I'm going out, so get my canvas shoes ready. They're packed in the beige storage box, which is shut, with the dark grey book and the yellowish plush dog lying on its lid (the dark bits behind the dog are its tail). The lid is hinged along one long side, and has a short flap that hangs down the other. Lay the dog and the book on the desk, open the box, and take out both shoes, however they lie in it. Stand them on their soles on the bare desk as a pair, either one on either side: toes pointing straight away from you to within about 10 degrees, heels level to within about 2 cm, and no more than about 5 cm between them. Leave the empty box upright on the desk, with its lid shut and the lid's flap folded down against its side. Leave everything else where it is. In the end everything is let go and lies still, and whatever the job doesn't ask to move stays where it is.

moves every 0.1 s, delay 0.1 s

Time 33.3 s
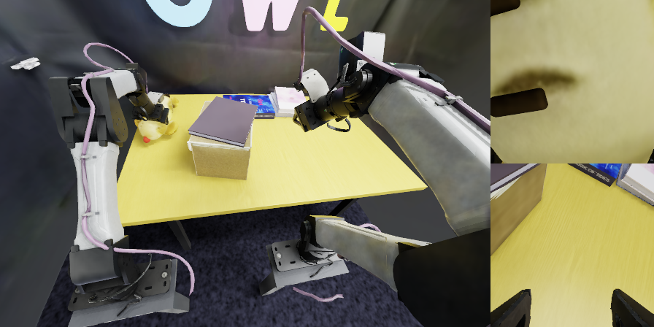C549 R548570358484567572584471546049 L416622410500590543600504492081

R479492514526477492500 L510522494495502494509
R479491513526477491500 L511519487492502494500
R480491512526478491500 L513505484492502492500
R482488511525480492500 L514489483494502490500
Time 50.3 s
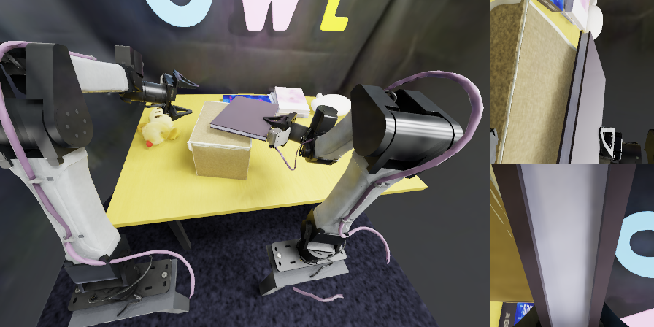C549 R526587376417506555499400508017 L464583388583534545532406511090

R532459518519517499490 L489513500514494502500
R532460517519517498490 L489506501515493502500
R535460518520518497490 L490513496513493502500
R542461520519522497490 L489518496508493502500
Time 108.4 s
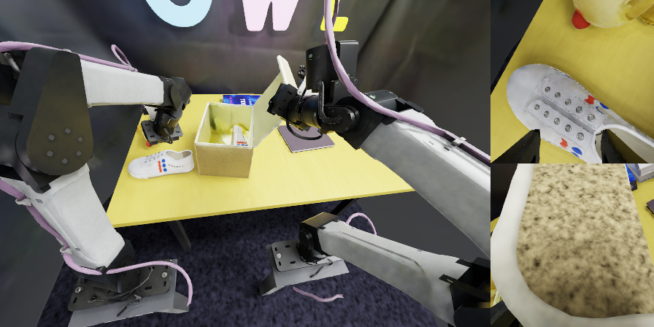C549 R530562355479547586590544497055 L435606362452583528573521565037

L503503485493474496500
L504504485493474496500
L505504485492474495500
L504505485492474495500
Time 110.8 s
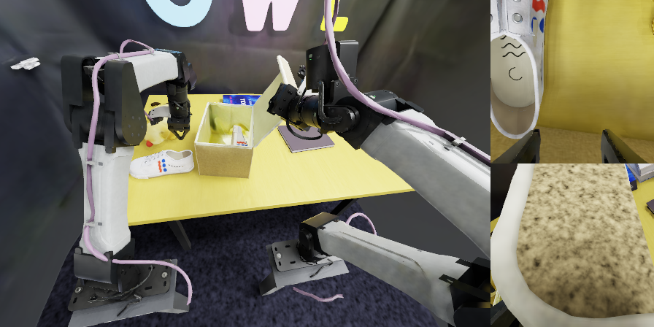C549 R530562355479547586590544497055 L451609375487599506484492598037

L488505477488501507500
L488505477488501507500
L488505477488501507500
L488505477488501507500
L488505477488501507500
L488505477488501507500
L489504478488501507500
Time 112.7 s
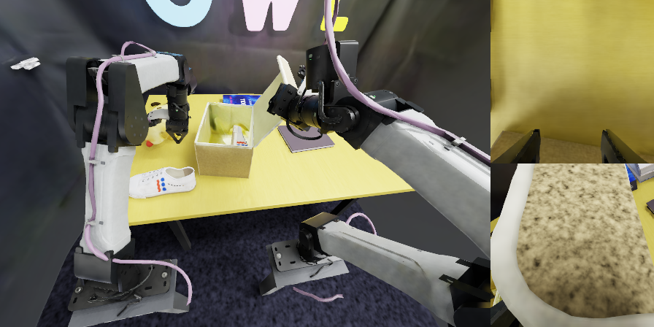C549 R530562355479547586590544497055 L449611372483599499484499599037

L500498490498502500500
L505499491501502497500
L507499477501502495500
L510492468503503492500
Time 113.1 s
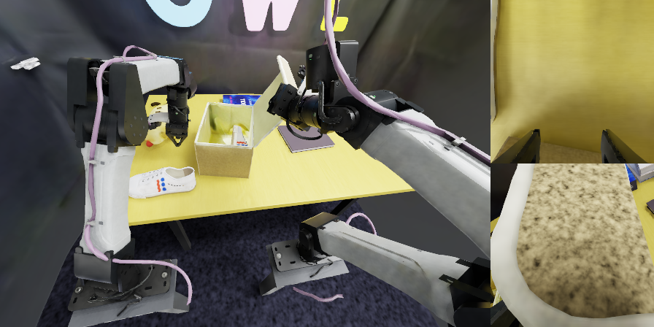C549 R530562355479547586590544497055 L449614369483598495484502599037

L511485473505503492500
L512484476506503492500
L512490479505503493500
L511497474503503494500
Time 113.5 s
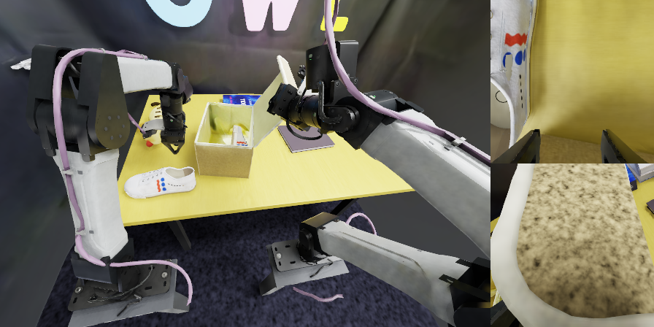C549 R530562355479547586590544497055 L449613358488599496485502599037

L510496481503502494500
L510497487503502495500
L510498492503502496500
L509501491502502497500
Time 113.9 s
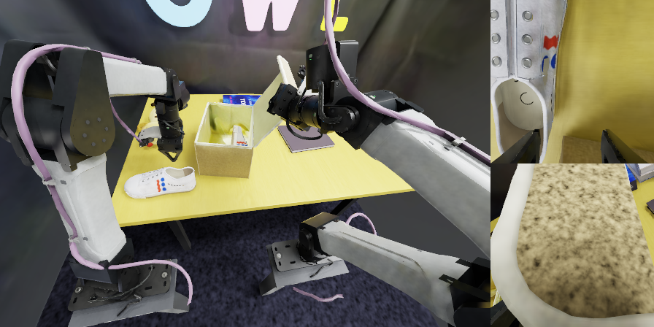C549 R530562355479547586590544497055 L450614352491599496485503599037

L509500491502502497500
L509498491502502497500
L509496494503502497500
L510496494503502497500
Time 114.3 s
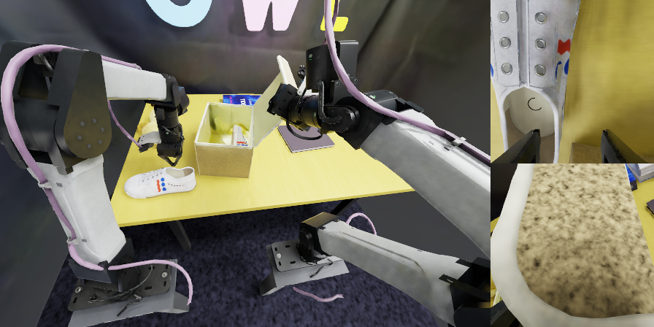C549 R530562355479547586590544497055 L450617349491599495485504599037

L510497494502502498500
L510498494502502498500
L509496495502502498500
L508494496502502498500
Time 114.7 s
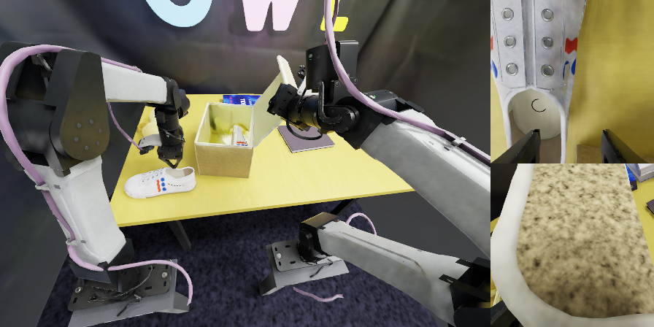C549 R530562355479547586590544497055 L450618348491600495486504599037

L507492498502501498500
L507492498502501498500
L508492498502501498500
L508492498502501498500
L508492498502501498500
L508492498502501498500
L508492498502501498500
L506493498502501498500
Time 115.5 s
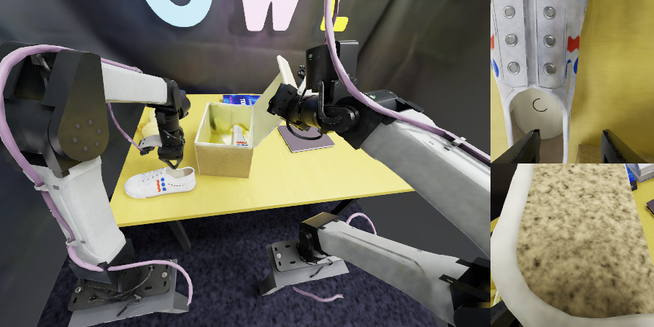C549 R530562355479547586590544497055 L451618347492600496487503599037

L504496498
L501500498
L500502498
L500502498
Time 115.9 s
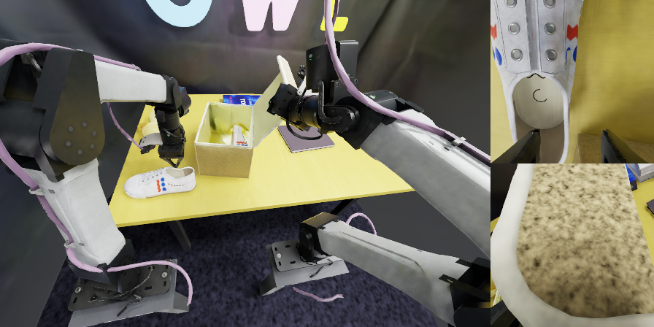C549 R530562355479547586590544497055 L452616347493600498487501599037

L500502498
L500502498
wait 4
L501504503501500499500
L502507506503500499500
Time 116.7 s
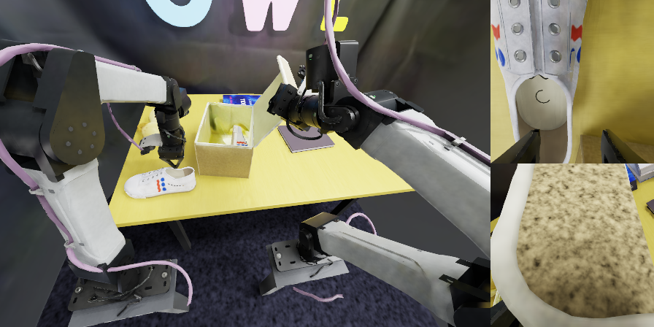C549 R530562355479547586590544497055 L452617347493600497487502599037

L503516505
L503522503501500500500
L503519503
L503519503
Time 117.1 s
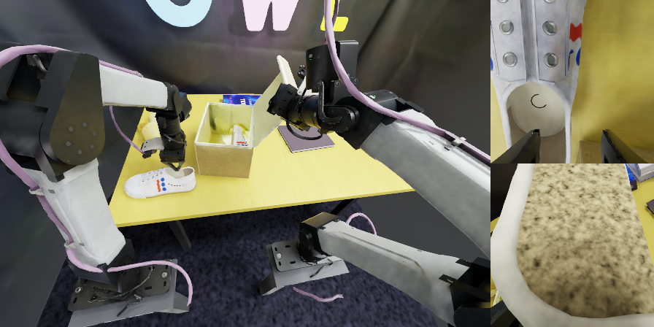C549 R530562355479547586590544497055 L452620347494600499487500599037

L502521502
L501523499497500501500
L501522499497500501500
L501520499497500501500
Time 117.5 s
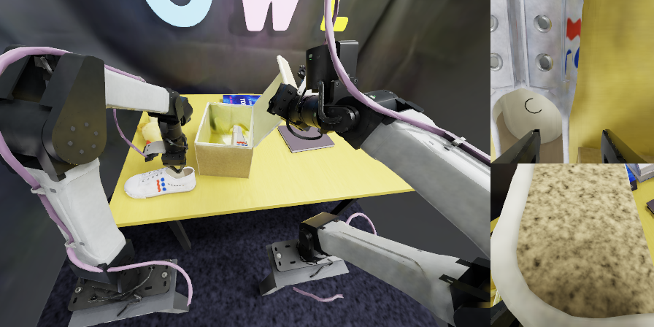C549 R530562355479547586590544497055 L453624347494600501487499599037

L501516498497500501500
L501516499497500501500
L501517498497500501500
L500519497497500501500
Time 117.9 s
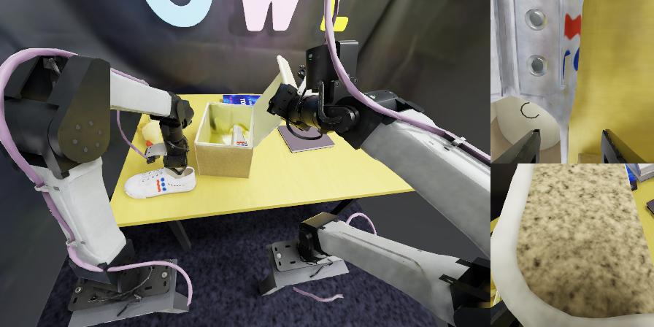C549 R530562355479547586590544497055 L453626347494600500487499599037

L500517497496500501500
L500513498497500501500
L500510499
L500509499
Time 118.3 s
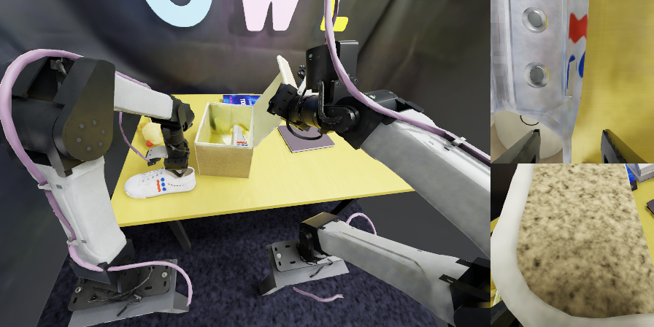C549 R530562355479547586590544497055 L453628347494600500487500599037

L500509498
L500509498
L500508498
L500507498
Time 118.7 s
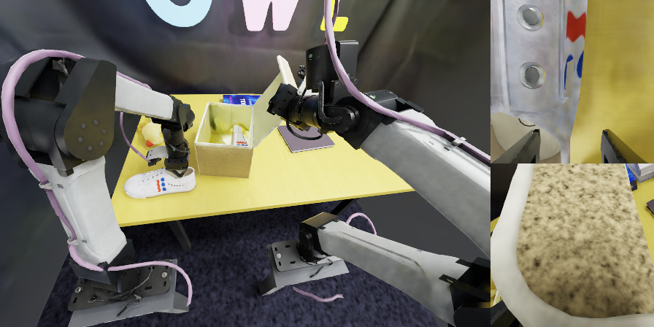C549 R530562355479547586590544497055 L453629347494600499487500599037

L500507498
L500507498
L499507498
L499507498
L499507498
L499507498
L499507498
L499505498
L500502499
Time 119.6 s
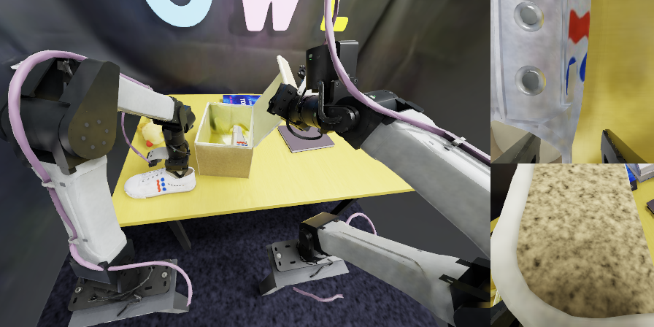C549 R530562355479547586590544497055 L453630347493600498487501599037

hold
hold
L500500500500500500464
L500500500500500500464
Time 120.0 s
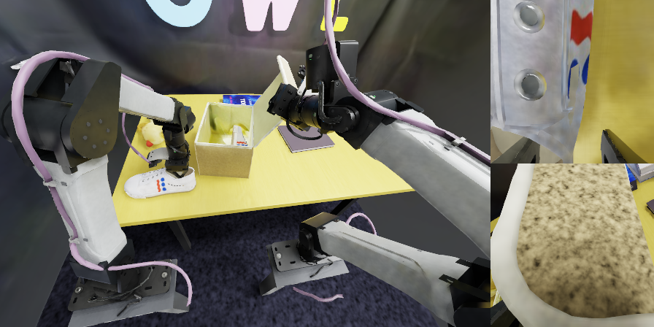C549 R530562355479547586590544497055 L453630347493600498487502599025

L500500500500500500487
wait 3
L498495494497502500497
L497491488495504501497
L497479489497508500497
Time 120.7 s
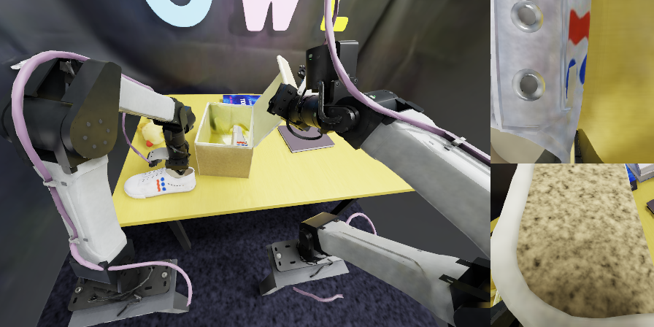C549 R530562355479547586590544497055 L453630347493600498487501599004

L497467491498511500497
L498463495501516500497
L499461500505520500497
L500468499506524500497
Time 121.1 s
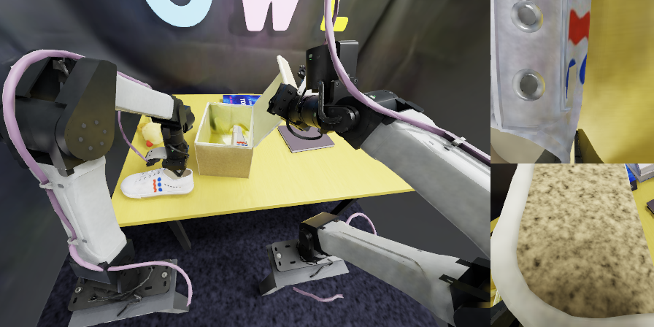C549 R530562355479547586590544497055 L453627343494600494497506600004

L501476496504527500497
L501483493503529501497
L500488490502529501497
L500488491503530501497
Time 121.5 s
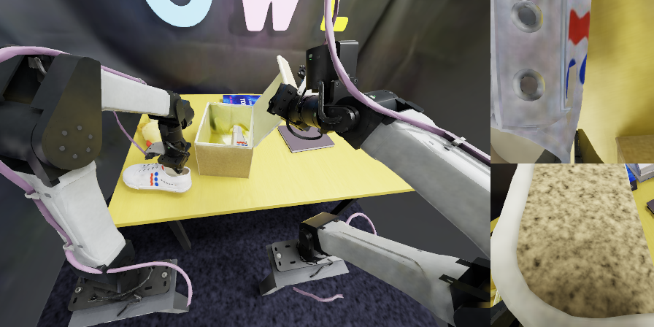C549 R530562355479547586590544497055 L454623342494600497520504598004

L501486494504530500497
L502485497505530500497
L503486498506530500497
L502487498506530500497
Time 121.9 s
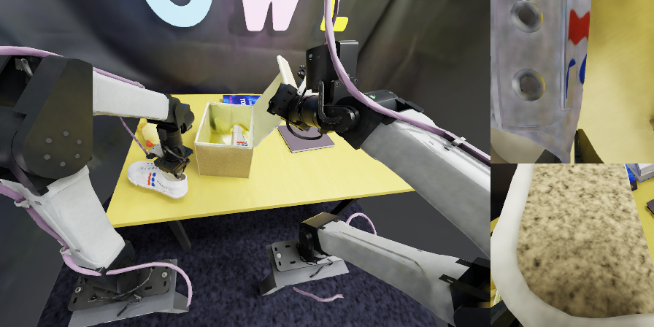C549 R530562355479547586590544497055 L455623337494600496545506589004

L502487498506530499497
L502487499506530499497
L503487500506530499497
L503487500506530500497
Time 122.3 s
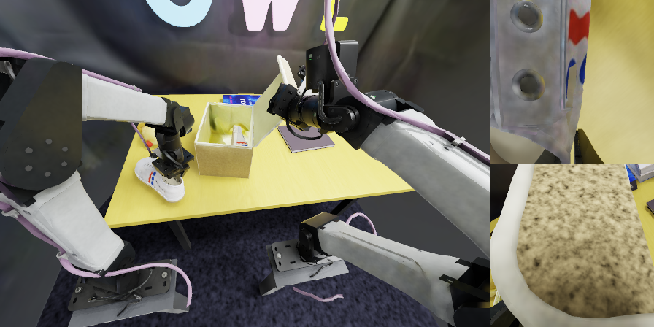C549 R530562355479547586590544497055 L456623334495600497567505574004

L504487500507530499497
L503488500507529499497
L503487501507527499497
L504488504508526499497
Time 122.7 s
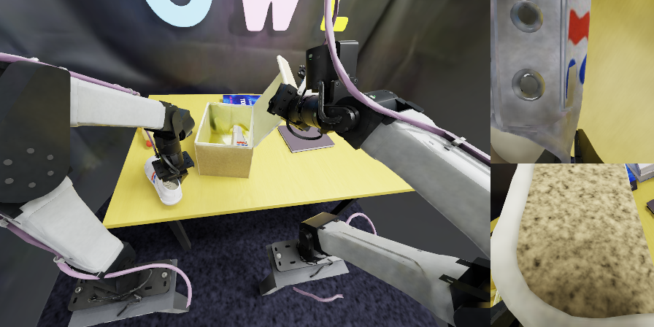C549 R530562355479547586590544497055 L457623330496600497584505553004

L505489505509525499497
L504493507508521499497
L504496510508516499497
L504497512508512499497
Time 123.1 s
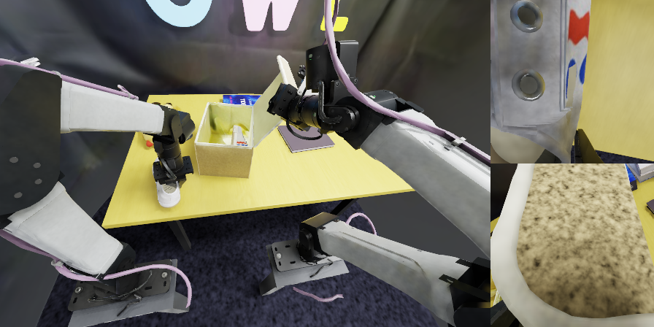C549 R530562355479547586590544497055 L457623327497600498594504535004

L504498513507510499497
L505499513507509499497
L504500514507508499497
L504501513506506499497
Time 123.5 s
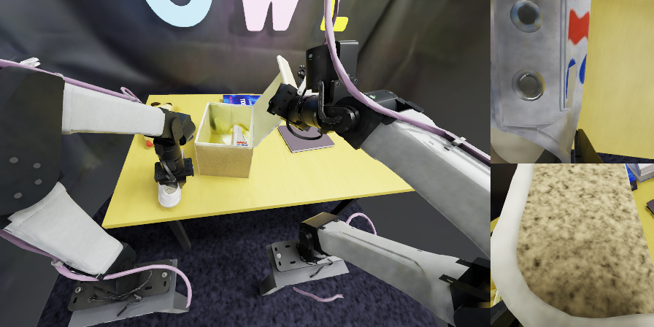C549 R530562355479547586590544497055 L458625328498600499596503527004

L503499512506505499497
L502497512506504499497
L502495512506503499497
L502494512506502500497
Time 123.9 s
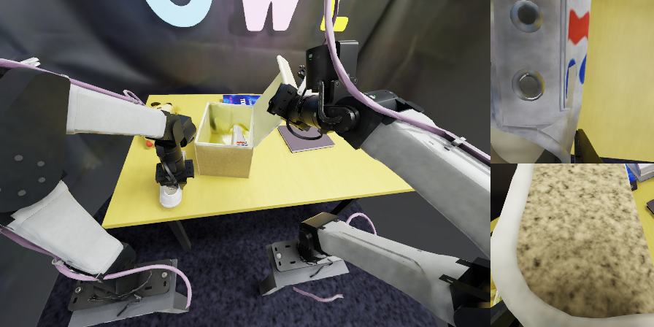C549 R530562355479547586590544497055 L458626328498600499597502524004

L502494512506502500497
L502494512506502500497
L501494512506502500497
L501494512506502500497
L501494512506502500497
L501494512506502500497
L501494512506502500497
L501494511505501500497
L501494509505501500497
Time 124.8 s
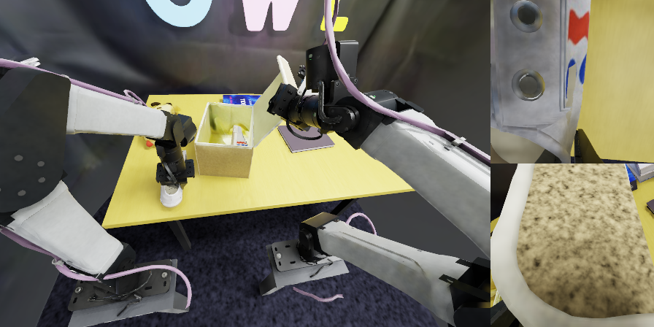C549 R530562355479547586590544497055 L459626328498600500597502523004

L500495508504500500497
L500495507504500500497
L500495506503500500497
L499495506
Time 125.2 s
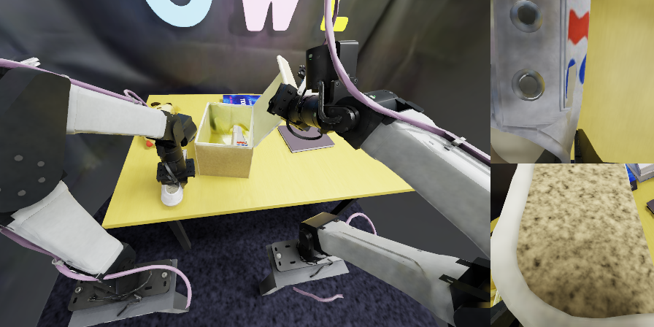C549 R530562355479547586590544497055 L459626329499600502597501523004

L499495505
L499495505
L499495505
L499495505
L499495505
L499495505
L500495505
L500495505
L501500508503500500497
L501505510504500500497
L500509508503500500497
L499514504
L498514499
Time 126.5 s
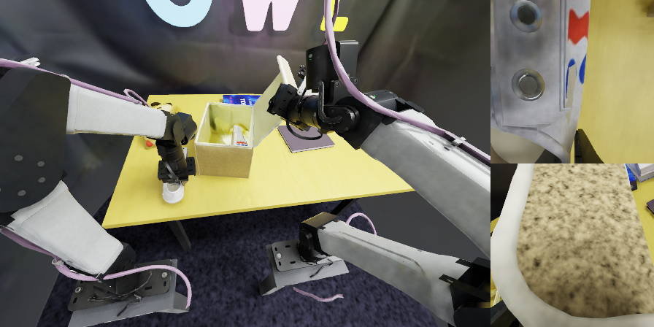C549 R530562355479547586590544497055 L459626332499600506598500522004

L498514495497500501497
L498511495496500501533
L498510495497500501533
L499509495497500501522
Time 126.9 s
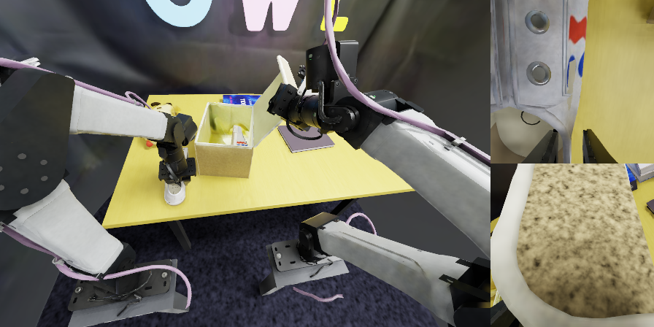C549 R530562355479547586590544497055 L459627333499600507598500522025

L500509493496500500500
L500509492495500500500
L499509492495500500500
L498504485492500501500
L496499477489500501500
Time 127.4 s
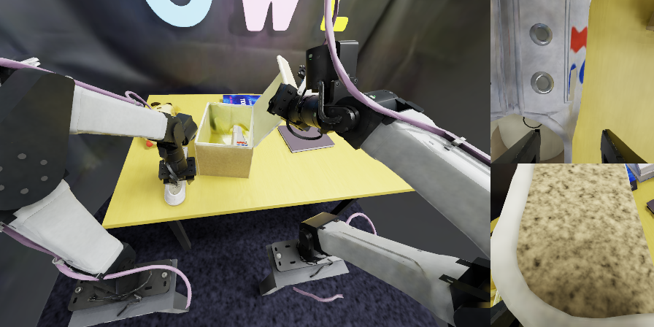C549 R530562355479547586590544497055 L459627333498600508598500522036

L496485476489500501500
L497471479491500501500
L501458487495501499500
L504452491498501497500
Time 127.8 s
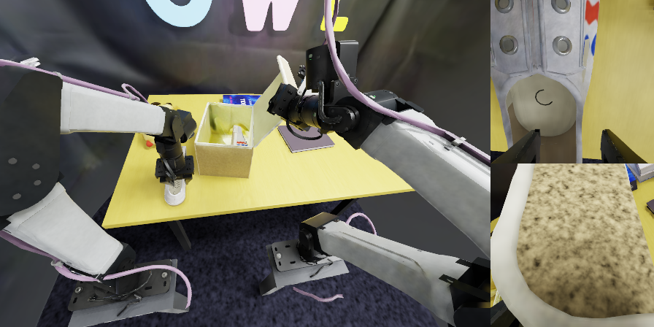C549 R530562355479547586590544497055 L458621331497600504598502522036

L511451498499503496540
L519451504500506494540
L527451513503508493520
L531452518504509492500
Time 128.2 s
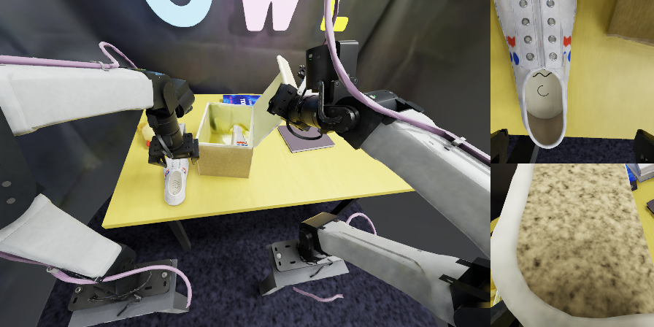C549 R530562355479547586590544497055 L461602337500599514598497519076

L529466519503508493500
L526480521500507495500
L524493521498507496500
L520501515497506497500
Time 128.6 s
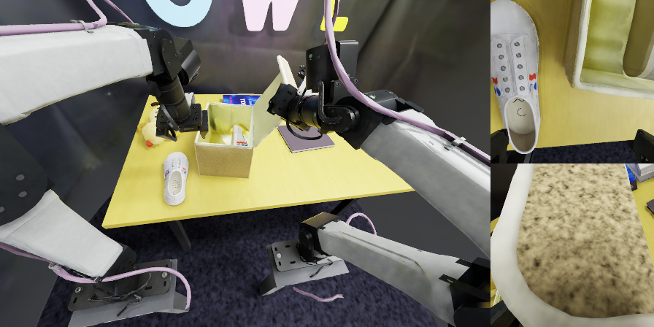C549 R530562355479547586590544497055 L469586347507596526599490511076

L520502519498505497500
L522502525500505496500
L526501534502506495500
L523505526500506496500
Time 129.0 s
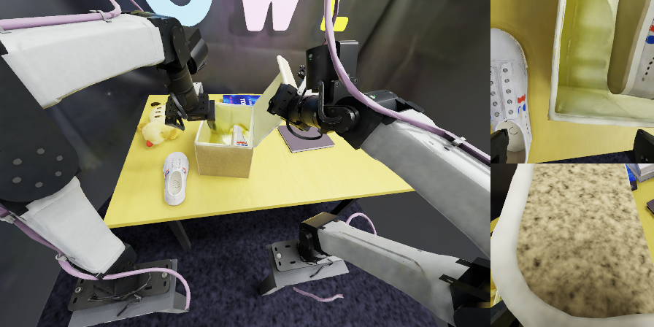C549 R530562355479547586590544497055 L473583356509595530599488507076

L523508528501506496500
L525510532502506495500
L527512538503506495500
L529513542503506494500
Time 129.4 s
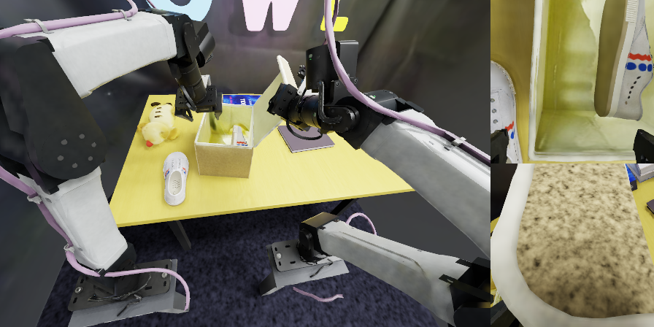C549 R530562355479547586590544497055 L478582365512593534599486503076

L529513543503507494500
L529512543504507494500
L529515543504506494500
L529518542504505495500
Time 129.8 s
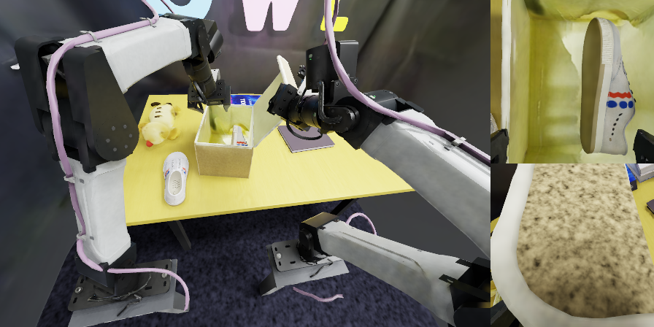C549 R530562355479547586590544497055 L484583379516590539599483498076

L526519536503504495500
L526530524500504496500
L526539514497504497500
L527547506495504498500
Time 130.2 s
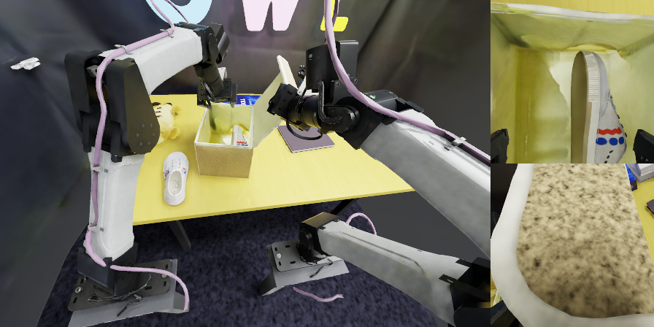C549 R530562355479547586590544497055 L489586389519588544598481495076

L526552503493504499500
L521549500493503499500
L517547499493502499500
L514543498493501499500
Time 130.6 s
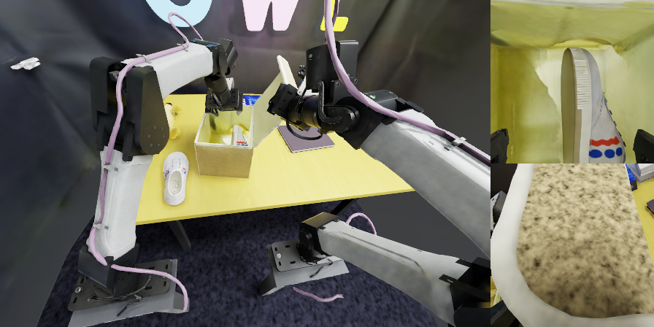C549 R530562355479547586590544497055 L494595390519589541598482492076

L514539498493501499500
L514538498493500499500
L513537497493500499500
L511533497494500498500
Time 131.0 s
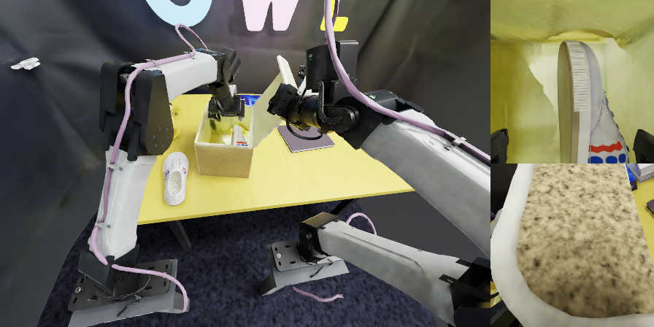C549 R530562355479547586590544497055 L496600390519590539598483492076

L510531497494500498500
L509532497494500499500
L510533496494500499500
L511534496493500499500
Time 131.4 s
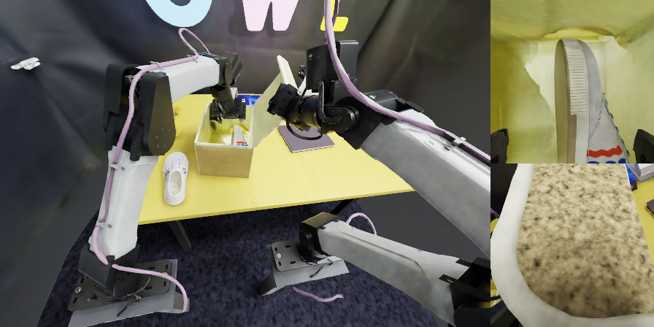C549 R530562355479547586590544497055 L497602391519590538598482492076

L509532496493500499500
L507530496494500499500
L506525497495500499500
L506522497495500498500
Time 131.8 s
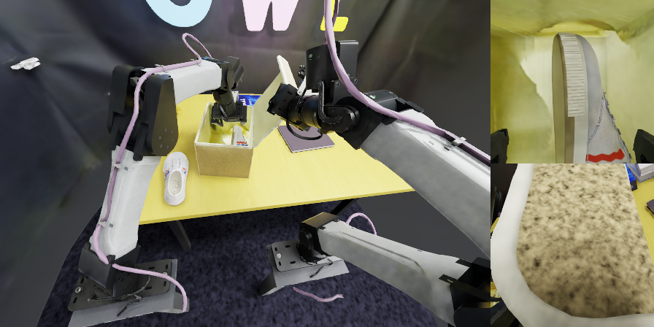C549 R530562355479547586590544497055 L498605390519591537598483492076

L506522496495500499500
L506523496495500499500
L506522496495500499500
L506522496495500499500
L506522496495500499500
L506522496495500499500
L506522496495500499500
L505521496495500499500
L504517496496500499500
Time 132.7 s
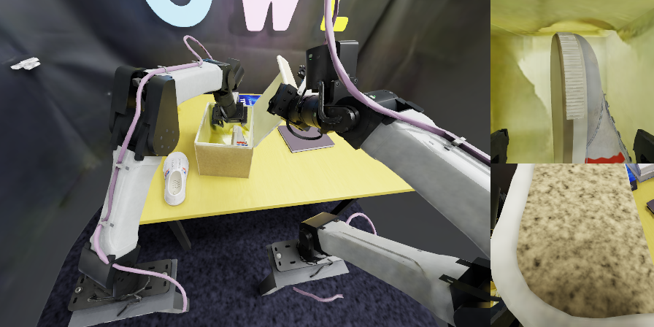C549 R530562355479547586590544497055 L499607390519591536598483492076

L502509497497500499500
L502502499
L502500500
L502500500
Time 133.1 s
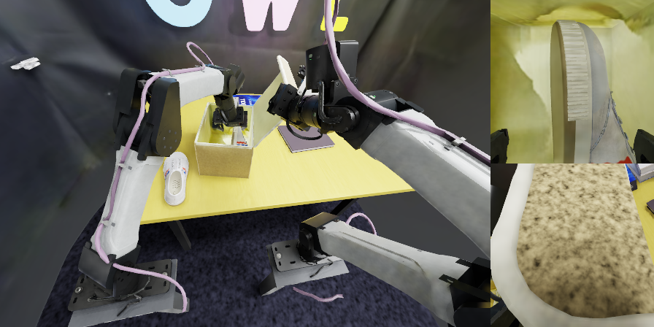C549 R530562355479547586590544497055 L499610389518592534598483493076

hold
hold
hold
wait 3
L500497501
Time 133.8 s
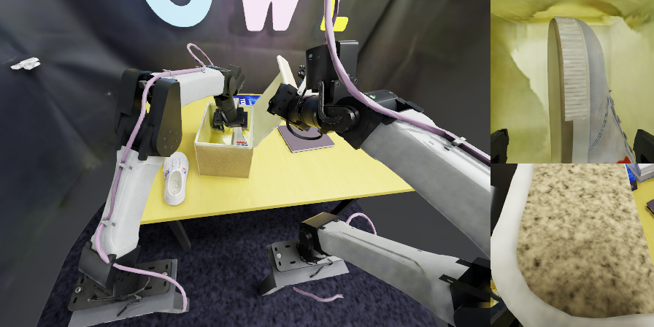C549 R530562355479547586590544497055 L500611389519593533598482493076

L500498501
hold
hold
hold
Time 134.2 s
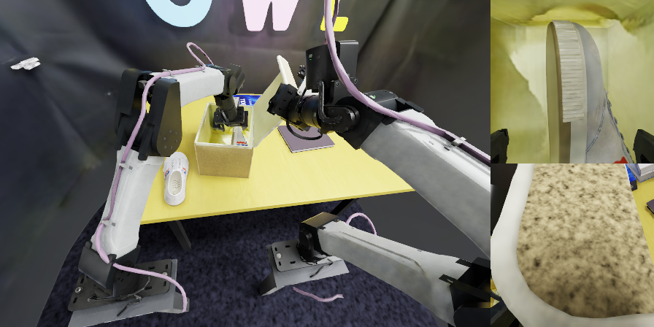C549 R530562355479547586590544497055 L500610390520592533598482493076

hold
L501502502501499500500
L503503504502499499500
L506510503
L509518501
L510526498
L510529495
